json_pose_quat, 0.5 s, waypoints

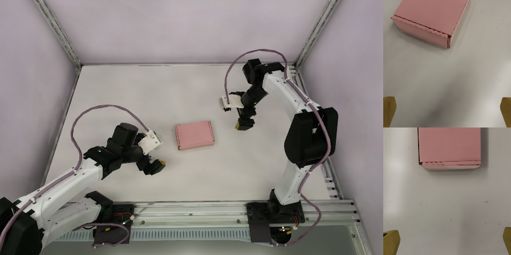R 341 -175 134, -6 37 -93, 99 16 0, 92. L 206 126 92, 34 -56 -75, -85 -52 1, 92. Camera -112 -3 852, 49 -1 -87, -1 -100 0
{"right": {"position": [0.341, -0.175, 0.134], "rotation": [0.143, -0.636, -0.748, -0.124], "gripper": 0.092}, "left": {"position": [0.206, 0.126, 0.092], "rotation": [0.174, 0.817, -0.456, 0.306], "gripper": 0.092}}

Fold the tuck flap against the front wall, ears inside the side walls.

{"done": true}
